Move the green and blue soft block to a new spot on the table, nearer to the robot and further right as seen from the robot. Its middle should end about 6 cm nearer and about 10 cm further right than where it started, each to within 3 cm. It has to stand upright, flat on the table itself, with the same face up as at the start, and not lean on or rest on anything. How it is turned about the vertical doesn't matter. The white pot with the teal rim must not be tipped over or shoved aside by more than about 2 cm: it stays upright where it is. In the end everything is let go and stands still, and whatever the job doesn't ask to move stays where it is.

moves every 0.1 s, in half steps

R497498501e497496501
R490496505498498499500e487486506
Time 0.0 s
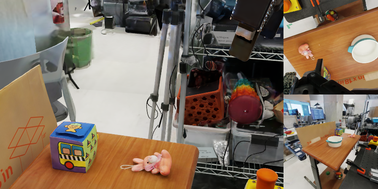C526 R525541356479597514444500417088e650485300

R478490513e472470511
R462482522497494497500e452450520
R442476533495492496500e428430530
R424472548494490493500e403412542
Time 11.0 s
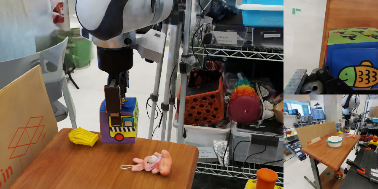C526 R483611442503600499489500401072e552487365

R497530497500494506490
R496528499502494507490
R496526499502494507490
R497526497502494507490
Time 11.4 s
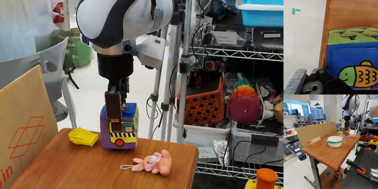C526 R483614442503600500490500401072e551488366

R498528495500494506490
R500526496500494506490
R500520496500496506490
R497514497500496506490
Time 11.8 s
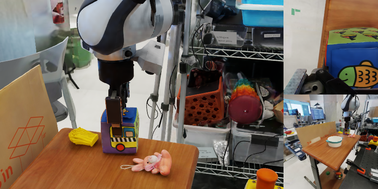C526 R483617441503600499490500400072e550489367

R497510497500496506490
R496508499502496507490
R496506499502496507490
R496506499502496507490
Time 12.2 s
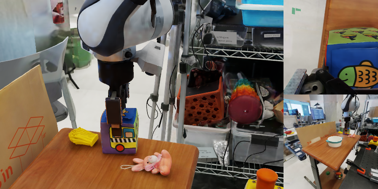C526 R483617442502600500490500400072e550489367

R500506496500496506490
R501504496
R501500496
R500498496
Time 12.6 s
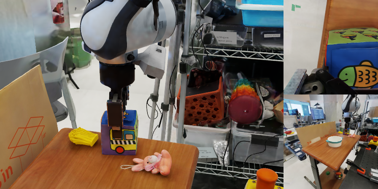C526 R483618442500600500492500400072e551489367

R500496496
R500496496
R500496496
R501496496
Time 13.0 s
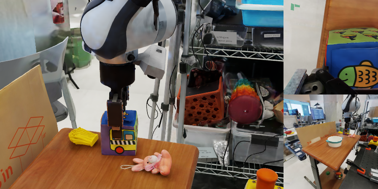C526 R483618441500600500492500400072e551489367

R501496498
hold
hold
hold
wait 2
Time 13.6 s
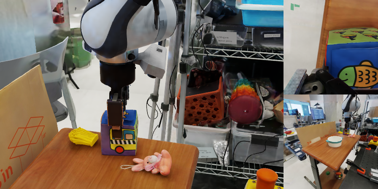C526 R483618441500600500492500400072e551488367

R500500500500500500516
R500498500500500500516
R500498500500500500516
R503496499501500498510
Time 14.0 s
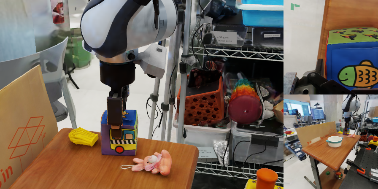C526 R483618441500600500492500400088e551488367

R504482495
R507468492
R509442493
R510420491
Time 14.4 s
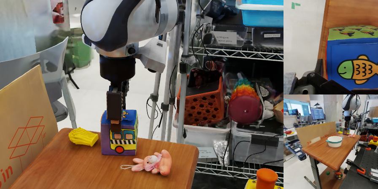C526 R483613441499600500492500400088e553486366

R509394493
R508376495
R510406495
R511444498
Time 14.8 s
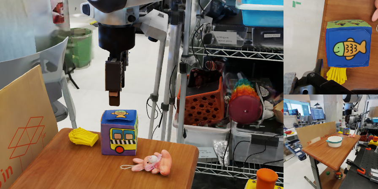C526 R482597440497600500492500400088e557480362

R510482502
R510506502500500494500
R509512504500500494500
R507508505
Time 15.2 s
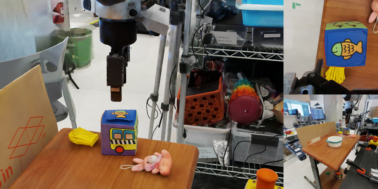C526 R484596440499600499492499400088e558479361

R502504507
R500502506
R496500505
R496500505
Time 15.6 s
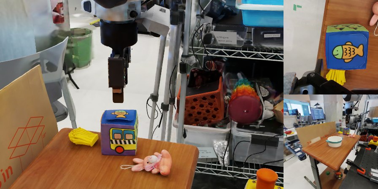C526 R484596440500600500493500400088e558479361

R494498504
R496498505
R496498505
hold
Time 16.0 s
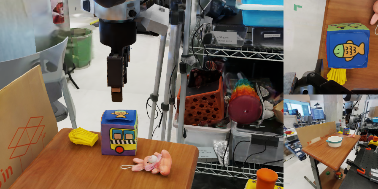C526 R484596440500600500492500400088e558479361

hold
hold
hold
hold
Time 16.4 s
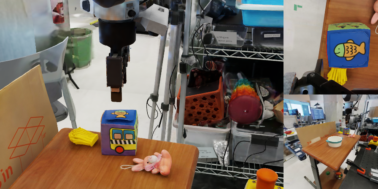C526 R484596441500600500492500400088e557479361

hold
hold
hold
hold
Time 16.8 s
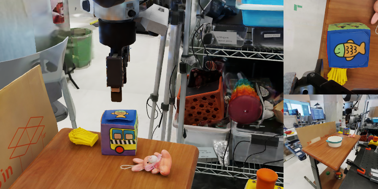C526 R484596441500600500492500400088e557479361

hold
hold
hold
hold
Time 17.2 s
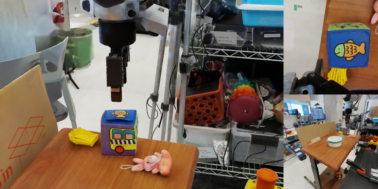C526 R484596441500600500492500400088e557479361

hold
hold
hold
hold
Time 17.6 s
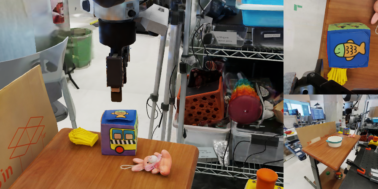C526 R484596441500600500492500400088e557479361

done
